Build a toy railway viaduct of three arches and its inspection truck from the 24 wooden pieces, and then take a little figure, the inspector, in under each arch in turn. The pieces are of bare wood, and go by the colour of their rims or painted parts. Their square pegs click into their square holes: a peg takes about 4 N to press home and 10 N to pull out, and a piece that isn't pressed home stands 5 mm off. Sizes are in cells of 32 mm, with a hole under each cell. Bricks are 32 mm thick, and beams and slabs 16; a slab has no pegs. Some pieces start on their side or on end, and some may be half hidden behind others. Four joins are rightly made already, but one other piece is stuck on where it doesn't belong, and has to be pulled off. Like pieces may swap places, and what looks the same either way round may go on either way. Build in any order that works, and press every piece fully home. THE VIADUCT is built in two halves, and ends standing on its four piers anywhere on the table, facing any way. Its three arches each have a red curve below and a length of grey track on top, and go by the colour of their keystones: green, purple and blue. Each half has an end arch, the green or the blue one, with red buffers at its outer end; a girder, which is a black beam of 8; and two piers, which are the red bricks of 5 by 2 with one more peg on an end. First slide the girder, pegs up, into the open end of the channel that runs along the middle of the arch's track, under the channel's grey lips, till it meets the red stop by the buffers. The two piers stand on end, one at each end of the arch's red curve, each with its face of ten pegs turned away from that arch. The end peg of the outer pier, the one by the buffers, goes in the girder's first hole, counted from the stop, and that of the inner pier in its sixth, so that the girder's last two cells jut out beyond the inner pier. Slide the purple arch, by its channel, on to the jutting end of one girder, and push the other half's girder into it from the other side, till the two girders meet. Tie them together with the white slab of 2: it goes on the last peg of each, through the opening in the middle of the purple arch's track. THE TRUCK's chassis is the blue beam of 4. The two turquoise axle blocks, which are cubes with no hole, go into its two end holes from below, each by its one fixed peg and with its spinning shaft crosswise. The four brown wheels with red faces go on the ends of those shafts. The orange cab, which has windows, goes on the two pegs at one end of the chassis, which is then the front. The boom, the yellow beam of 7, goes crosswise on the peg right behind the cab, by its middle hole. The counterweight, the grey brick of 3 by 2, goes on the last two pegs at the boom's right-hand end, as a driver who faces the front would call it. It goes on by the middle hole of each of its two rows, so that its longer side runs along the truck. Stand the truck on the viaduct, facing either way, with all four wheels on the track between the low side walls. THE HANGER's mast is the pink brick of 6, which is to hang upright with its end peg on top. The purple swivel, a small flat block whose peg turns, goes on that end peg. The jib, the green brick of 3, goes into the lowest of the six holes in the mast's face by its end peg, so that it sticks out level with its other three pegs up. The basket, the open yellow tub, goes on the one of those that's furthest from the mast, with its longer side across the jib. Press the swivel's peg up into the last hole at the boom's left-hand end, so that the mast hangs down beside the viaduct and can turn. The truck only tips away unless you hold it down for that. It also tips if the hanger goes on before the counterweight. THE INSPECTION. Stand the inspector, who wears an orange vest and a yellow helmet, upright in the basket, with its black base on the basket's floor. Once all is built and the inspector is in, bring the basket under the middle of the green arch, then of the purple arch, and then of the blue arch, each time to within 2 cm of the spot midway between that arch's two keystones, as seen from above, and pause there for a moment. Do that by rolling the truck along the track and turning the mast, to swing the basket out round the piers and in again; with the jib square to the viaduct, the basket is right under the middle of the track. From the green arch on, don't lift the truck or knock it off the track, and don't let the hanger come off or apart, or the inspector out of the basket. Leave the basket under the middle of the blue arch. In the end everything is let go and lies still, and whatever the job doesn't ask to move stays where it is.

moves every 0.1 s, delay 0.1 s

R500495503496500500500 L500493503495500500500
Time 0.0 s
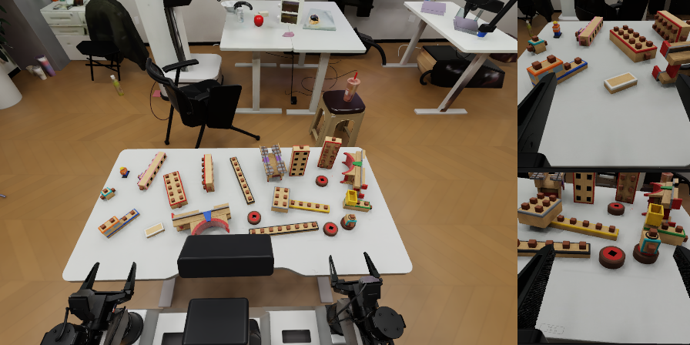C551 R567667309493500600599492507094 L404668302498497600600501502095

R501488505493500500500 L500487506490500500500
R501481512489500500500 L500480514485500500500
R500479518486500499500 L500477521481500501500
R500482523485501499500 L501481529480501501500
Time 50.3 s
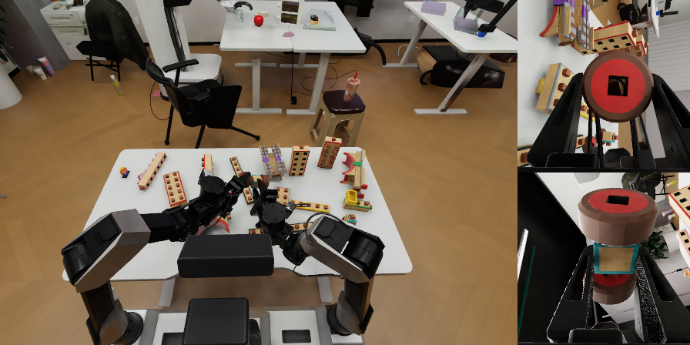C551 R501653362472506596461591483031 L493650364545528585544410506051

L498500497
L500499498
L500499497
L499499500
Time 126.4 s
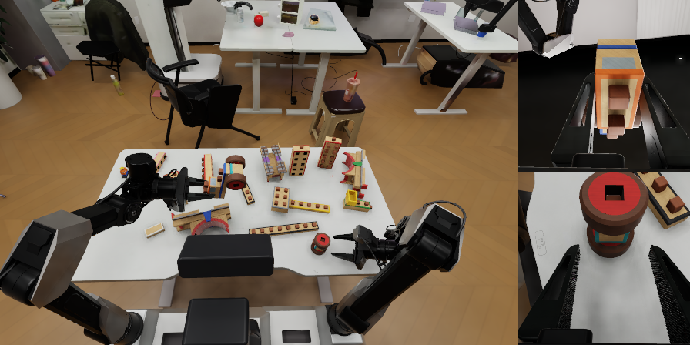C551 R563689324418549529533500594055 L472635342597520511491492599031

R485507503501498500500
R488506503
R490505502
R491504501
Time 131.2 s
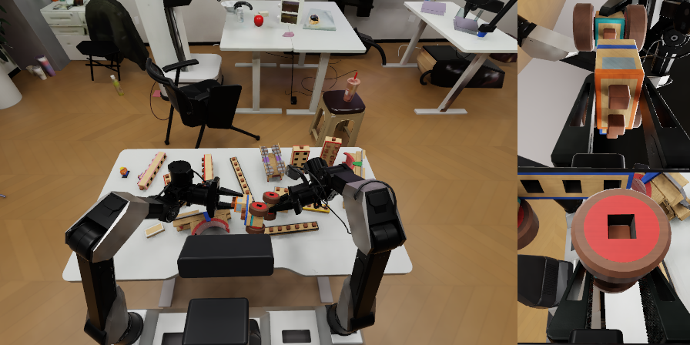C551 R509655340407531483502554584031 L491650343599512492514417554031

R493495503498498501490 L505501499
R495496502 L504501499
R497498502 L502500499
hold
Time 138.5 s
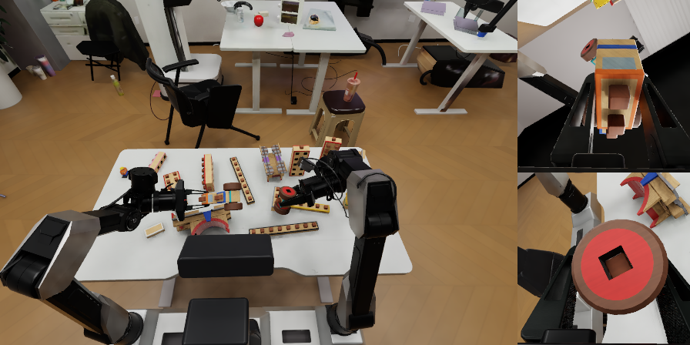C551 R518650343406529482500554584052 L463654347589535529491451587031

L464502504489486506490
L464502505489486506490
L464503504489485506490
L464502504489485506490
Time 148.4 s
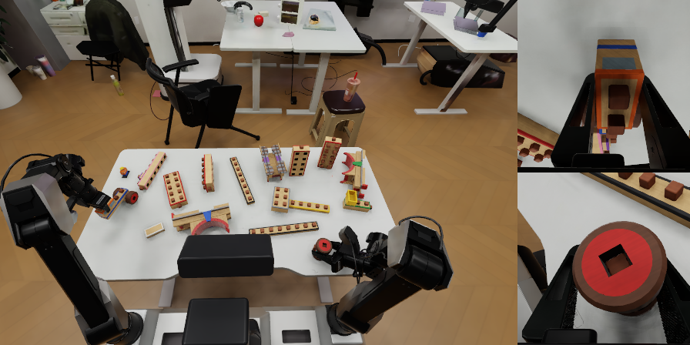C551 R551691324421540547560529575051 L366684353500600502403500525031

R500501499500500500521
R500501500500500500521
R500500500500500500517
R500500500
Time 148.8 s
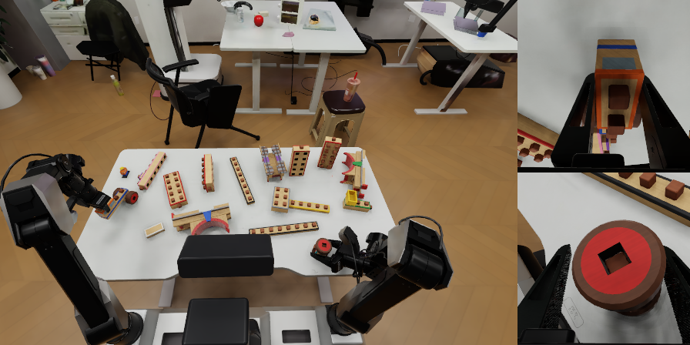C551 R551691324421540547560529575069 L366684353500600502403500525031

hold
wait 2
R504498497 L500493500
R508496495 L500485500
R515493494 L500480501
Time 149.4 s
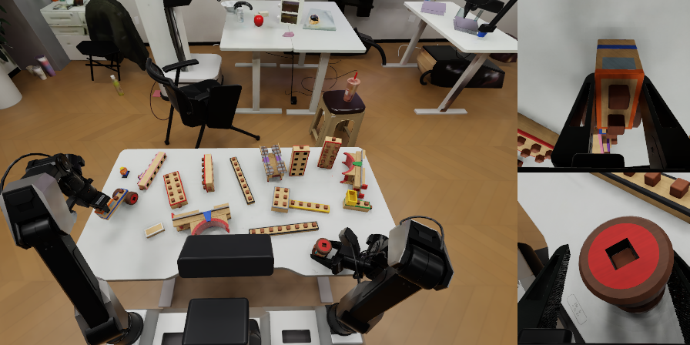C551 R552690322421540546559529576071 L367683351502600499403502525031

R520491492 L498477504503500501490
R525488489498502501500 L498484504503500501490
R526487489498503501500 L498492504
R519491495499503501500 L499496503
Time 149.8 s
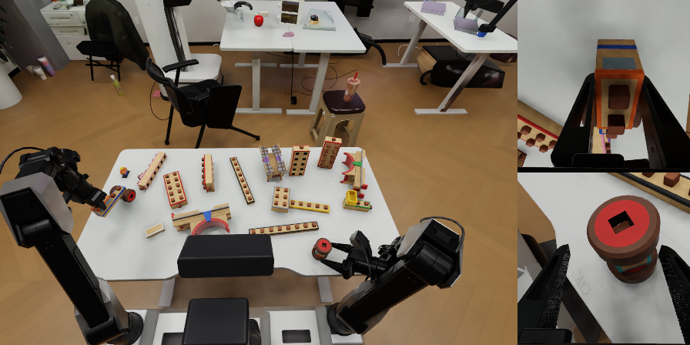C551 R558687318421541546558528576071 L366678351501600500403501525031

R516494496502499499500 L499497503
R516494494503495496500 L499497503
R516495496502496497500 L499497503
R512499501505492494483 L500497503
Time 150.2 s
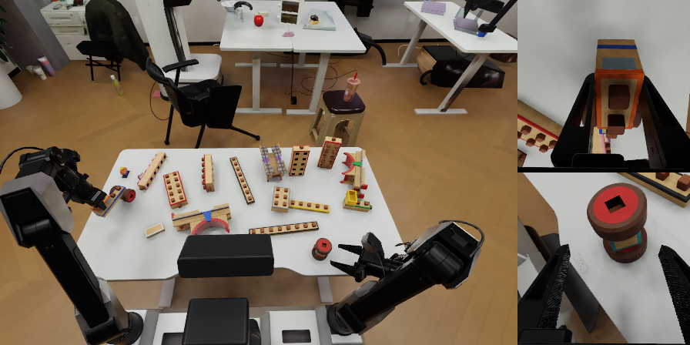C551 R564684316420542544556525579071 L366678351501600500403501525031

R508502503508488492483 L500497502
R506503504509486491490 L500498501
R506503504508485491500
R503503504506489493500
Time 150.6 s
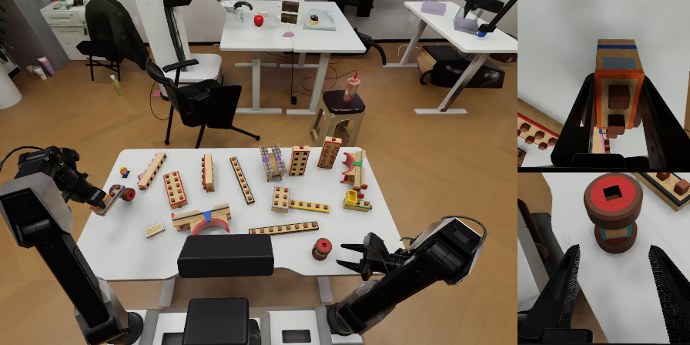C551 R568684316419546536544510589054 L366677352501600501403501525031

R499504505504493496500
R496505504503495496500
R496505504503495496500
R497502502502497498500
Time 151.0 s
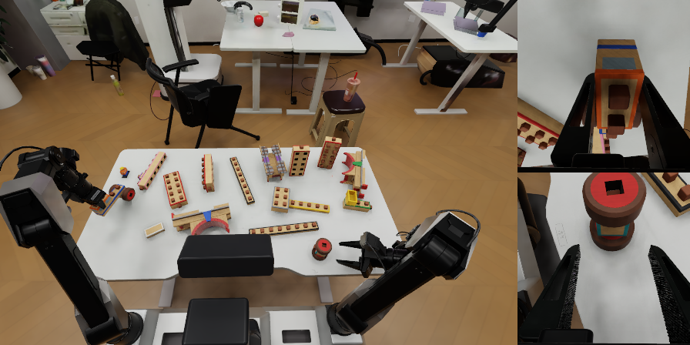C551 R567686318418550530535501594054 L366677352501600501403500525031

hold
hold
hold
R495503502501501500500
R490506504501502500500
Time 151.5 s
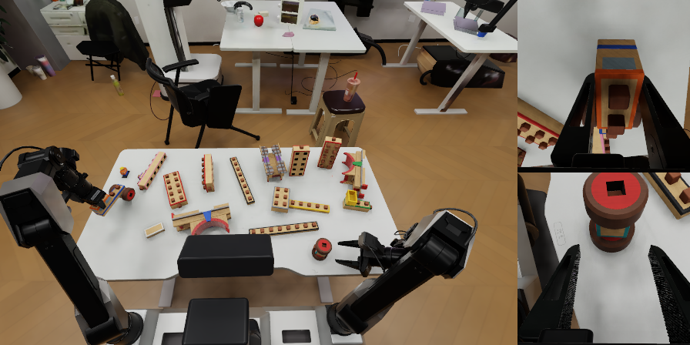C551 R566687318418550530534500594054 L366677352501600501403500525031

R484508505500502500500
R483509505
R485507503501500500500
R489506503
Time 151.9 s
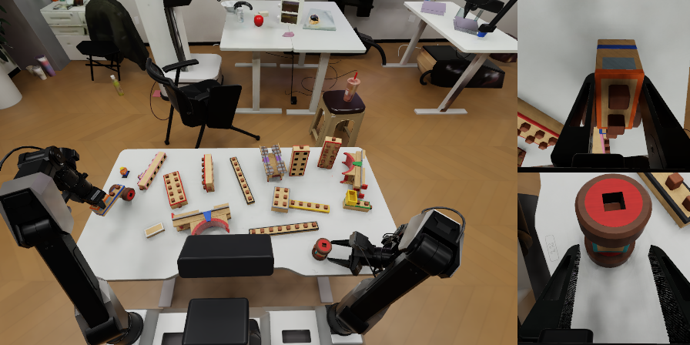C551 R561690320419549532537500593054 L366677352501600501403500525031

R491505503
R492504502
R493504502
R494503501
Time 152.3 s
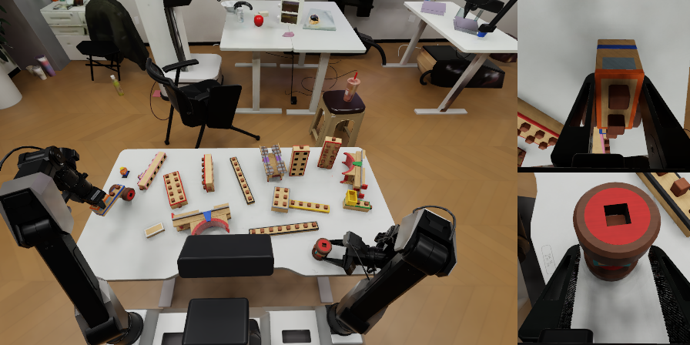C551 R557692322419549533538500593054 L366677352501600501403500525031

R494503501
R494503502
R495503502
R497502501500500500460
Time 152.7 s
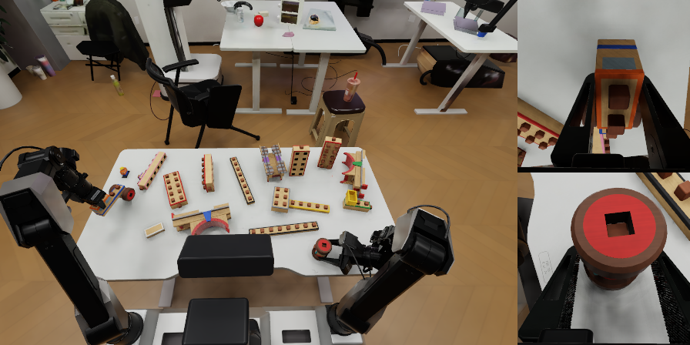C551 R556693322419549533537500593054 L366677352501600501403500525031

R499500500500500500460
R500500500500500500461
R500500500500500500470
R500500500500500500470
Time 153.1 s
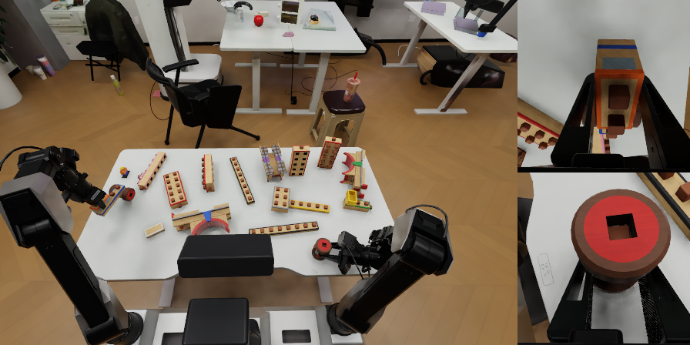C551 R555693322419549533537500593031 L366677352501600501403500525031

R500500500500500500470
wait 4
R500492500 L512498506503502497490
R500485500 L524495512505505494490
R496479504504500499490 L533492515507507493490
R492478506506500499490 L535490515507507492490
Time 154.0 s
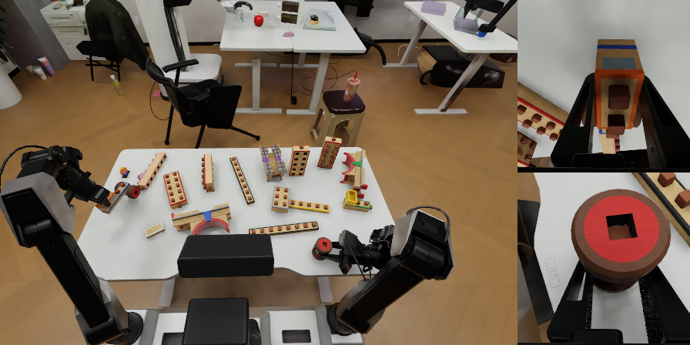C551 R555690322419549533538500593031 L372676355506600505404505529031

R490478505507499499490 L534489514507507492490
R487481506508499499490 L533489513506507492490
R483484507510499499490 L535489512507507492490
R481486506510498499490 L534488511506507492490
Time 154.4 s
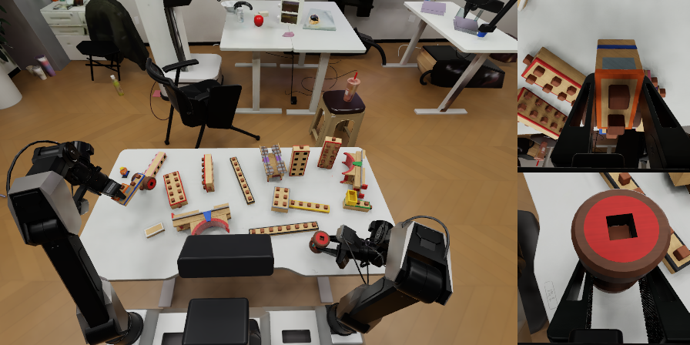C551 R550682325419546537538493592031 L385673360518597513408512538031

R482487504509498499490 L535487509506508491490
R484488504509499500490 L535487508506508491490
R485489503509499500490 L534488506505507492490
R485490503508498499490 L535486505506507491490
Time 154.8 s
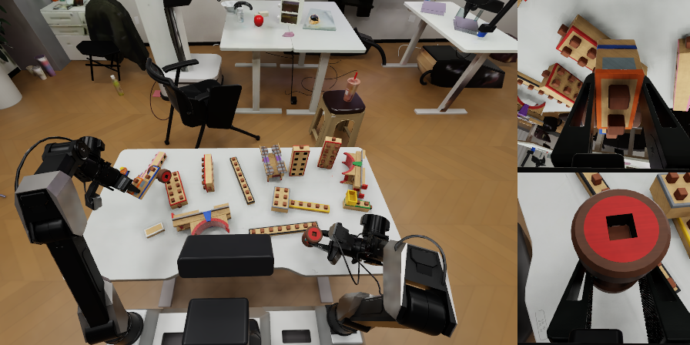C551 R544677327419541542538483591031 L399668364532593518415520548031

R485489503508499499490 L536484504506508491490
R485489503508499500490 L534485503505508492490
R484489503508498500490 L535484501505508491490
R483489504508499499490 L535484499504508490490
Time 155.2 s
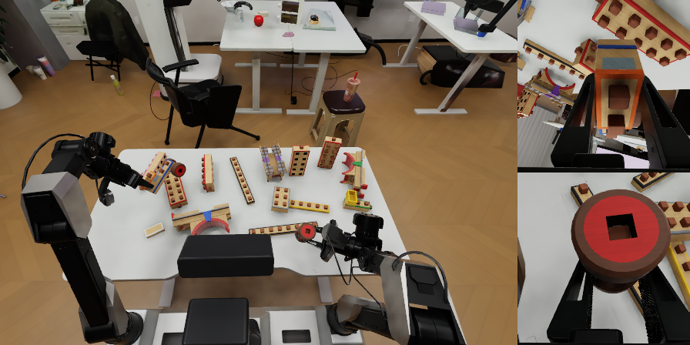C551 R538673328419537545538474589031 L412663366545587520423526558031

R483488504509499499490 L533483499505508491490
R480485504510498500490 L533483497505508491490
R478484506511499500490 L534482496505508490490
R478484505511498500490 L532482495504508491490
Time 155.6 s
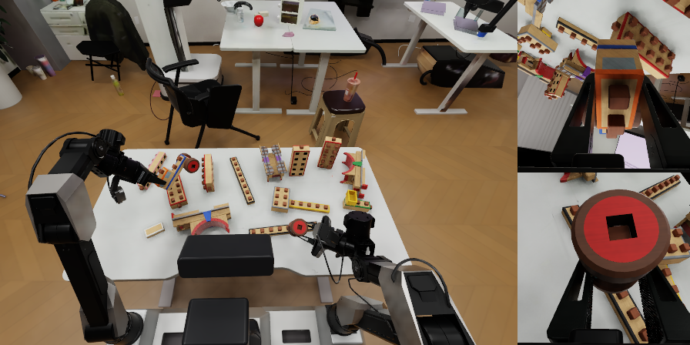C551 R531668331419531550538463585031 L425656365558579520434531568031

R476483505511498500490 L531483493503508491490
R475482507512499500490 L532481491503509490490
R475483506511498501490 L530482491503509491490
R471480507512498501490 L534478488504510490490
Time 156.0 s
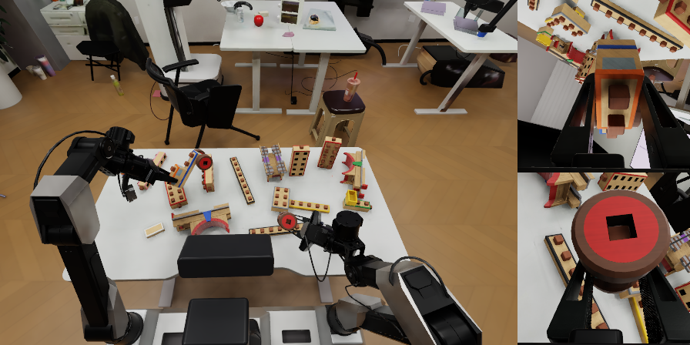C551 R522661334419522554538450578031 L437650363570570516446536576031

R466476509515498501490 L539475483504512487490
R462472510517498501490 L541471479504513486490
R462473511517498500490 L538472478503513487490
R462472510517498501490 L536471476503513487490
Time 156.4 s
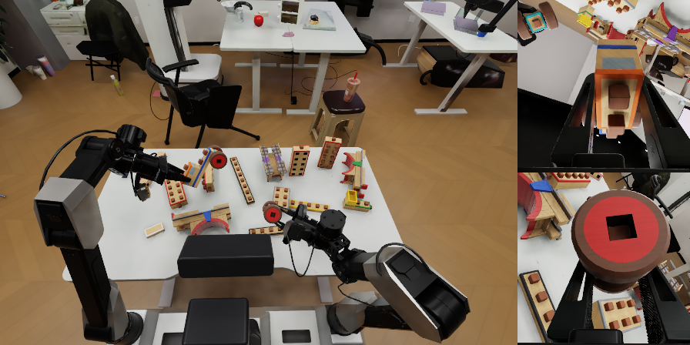C551 R510652337418510557538436567031 L452640357582556507465540585031

R462471511517498501490 L534471474502513486490
R466475509514498501490 L529475477502511488490
R473480508511499501490 L522483482502509492490
R480484506509500501490 L516489486501507494490
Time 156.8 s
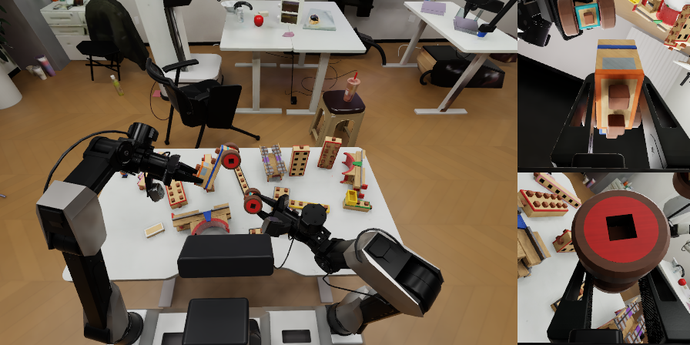C551 R496643340417498556537424553031 L465630348591542495486542590031

R484486505508500501490 L513491489500505495490
R487488504507500501490 L510494492501503497490
R490490504505500501490 L508498495
R491492503504500501490 L506500497
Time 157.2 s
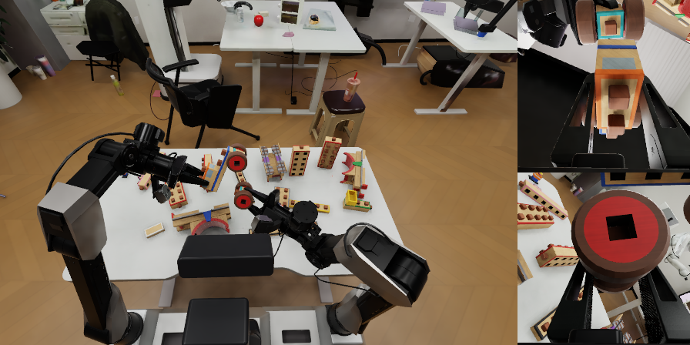C551 R491638342417492555538419545031 L469628345592537490493541591031

R493492503504500500490 L505500498
R493493502504500500490 L505500498
R494493502503500501490 L505500498
R493493502503500501490 L505500498
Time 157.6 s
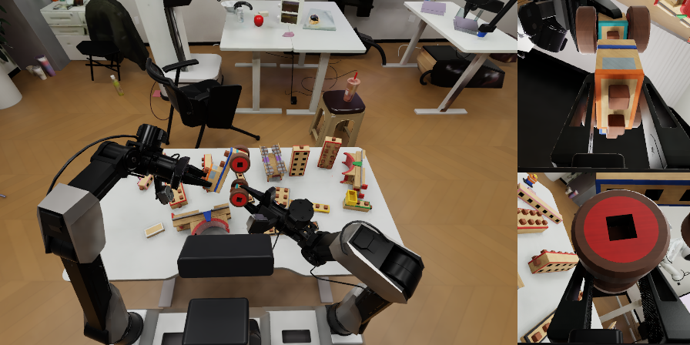C551 R488636343417490555538417542031 L471628344592537490493542591031

R495494503503500501490 L503499499
R497496502 L502499499
R499497501
R500497501
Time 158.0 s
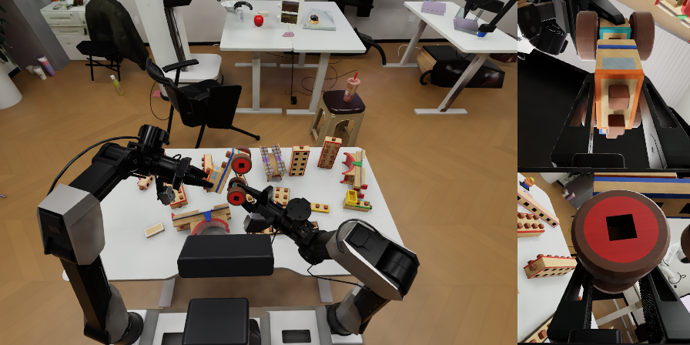C551 R486635343417488555538417540031 L472629344592537490493542591031

R500497500
R500498501
R500498500
hold
hold
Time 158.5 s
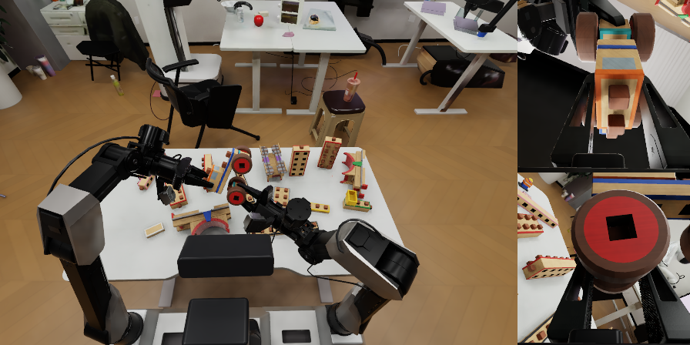C551 R486635343417487554539417540031 L472628344592537490493541591031

hold
L502500500500501499490
L505500500
L506502500499500499490
L506503500
L503503499
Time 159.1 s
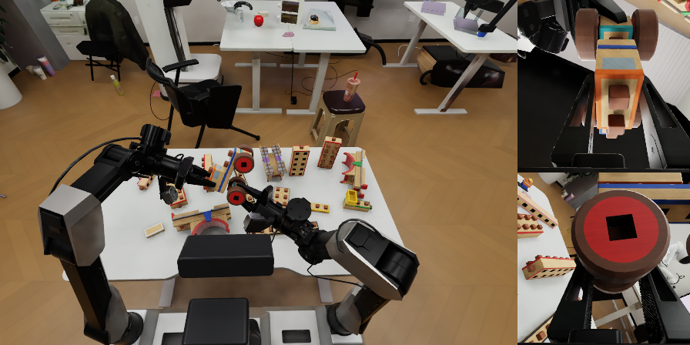C551 R486635343417487554539417539031 L474628344593536489494542591031

hold
hold
hold
hold
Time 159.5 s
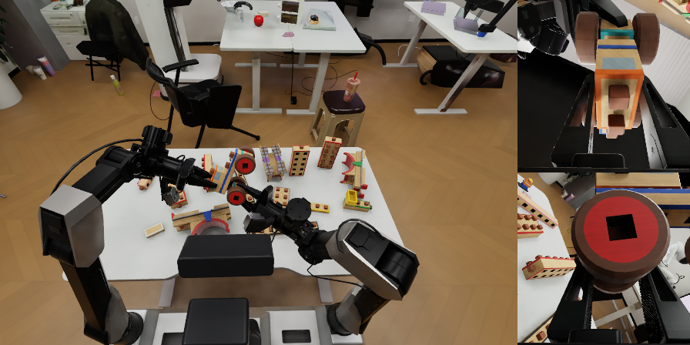C551 R486635343417487554539417540031 L475629344593535489495542591031

L501501500
L502501500
L503502499
L504502499
L502501499
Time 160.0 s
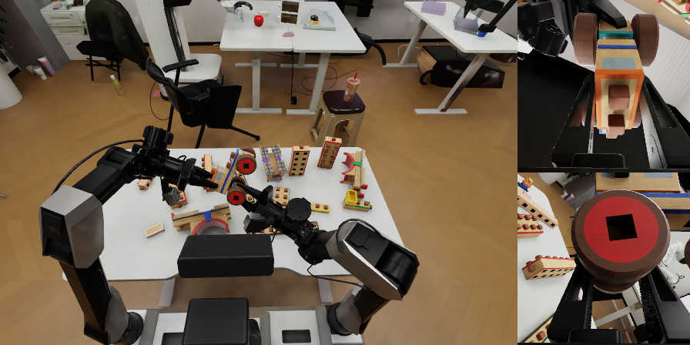C551 R486635343417487554539417539031 L475629344593536489494542591031

hold
hold
hold
R499497499501499500490 L502502499
R498495497502499501490 L504503498499501501490
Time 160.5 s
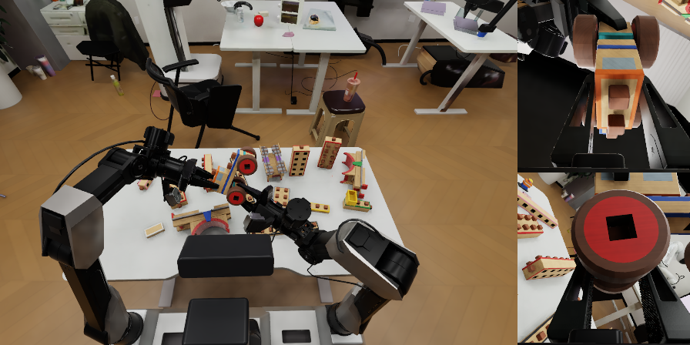C551 R486635343417487554539417539031 L476629344593536489494542591031

R497494496502498502490 L506504497
R496492495502497502490 L507505496
R496491494502497502490 L508506495498502500490
R495490494502497503490 L509507495
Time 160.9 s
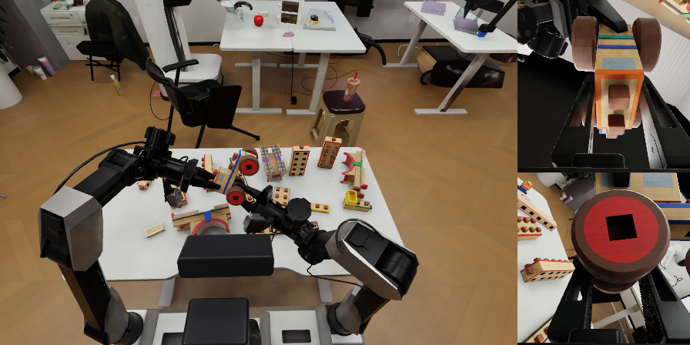C551 R486634343417486553539416539031 L477629343593536490494541591031

R496490494502497503490 L508506495
R495490493503496502490 L507506495498502501490
R497493495502497502490 L505504496498502501490
R498495497501498501490 L504503497
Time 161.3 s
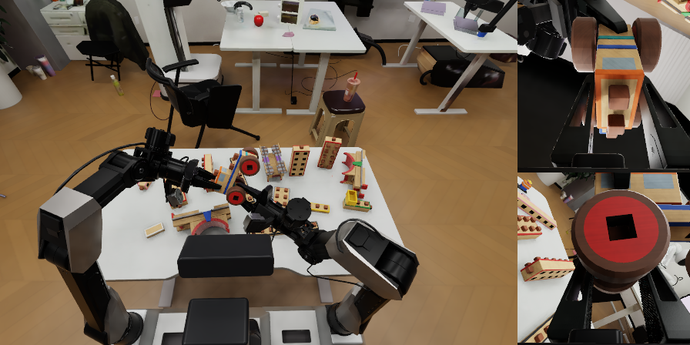C551 R486634343417486554539416539031 L477629343593536491493541591031

R499497498500499501490 L503503498499502500490
R500499500500500500490 L502502499
R501501501499501500490 L501501499
R502504502498501499490 L499500500499500499490
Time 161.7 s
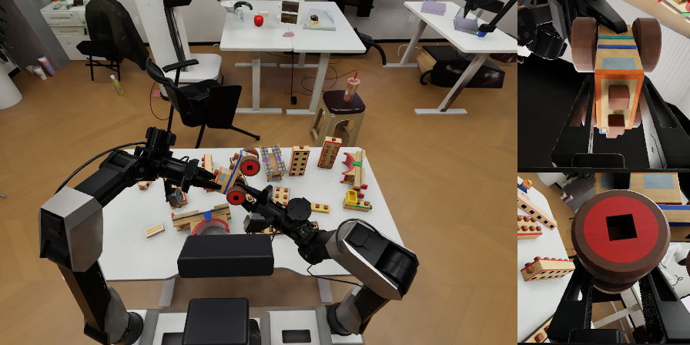C551 R486634343417487554539416539031 L477630344593536490494540591031

R501503501
hold
hold
hold
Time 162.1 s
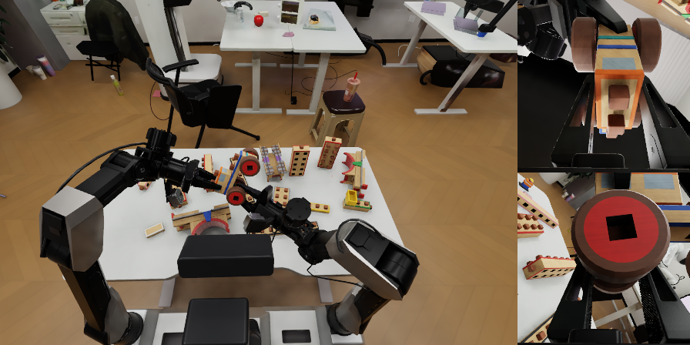C551 R486635343417488554538416539031 L477630344593536490494541591031

hold
R501500500500501500531
R500500500500501500531
R500501500500500500526
R500501500500500500507
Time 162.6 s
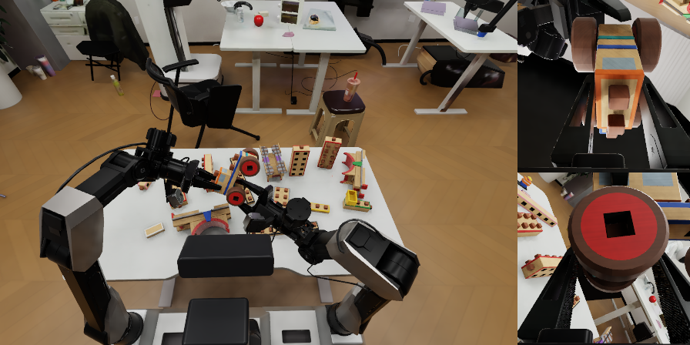C551 R486635343417488555539416539058 L477630343593535489495542591031

hold
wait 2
R506501496 L489505502499497504490
R512502491 L477510504498494508490
R518503487 L467513507497492510490
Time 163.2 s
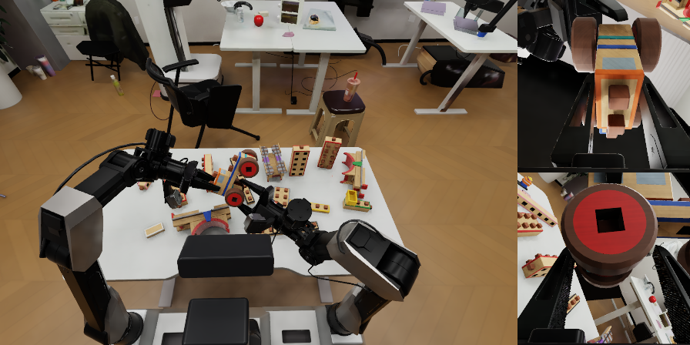C551 R487635342417488555539416539061 L475632343592538491491543590031

R520502487 L465513507497492510490
R519502488 L466514507496492510490
R516503489 L466514507496492510490
R515503490 L465515507496491510490
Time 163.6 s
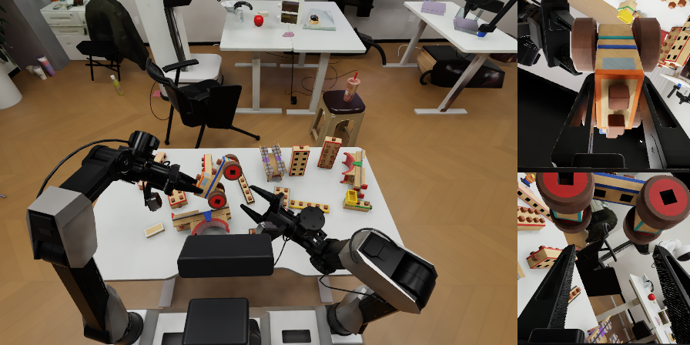C551 R494636338417487555539416539061 L462637344586551497476545586031

R514503491 L466515506496491510490
R509502495 L466514505496492510490
R503501498 L465514504496492510490
L466514506496492509490
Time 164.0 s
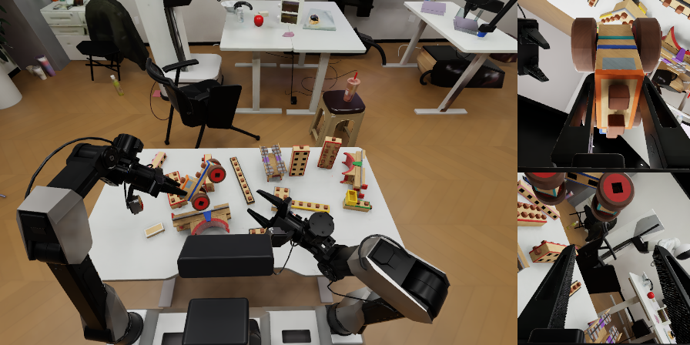C551 R499637335417487555539416539061 L448643346578563504460545580031

L466515506496492510490
L465516506496492510490
L465515505496492510490
L465515505496492510490
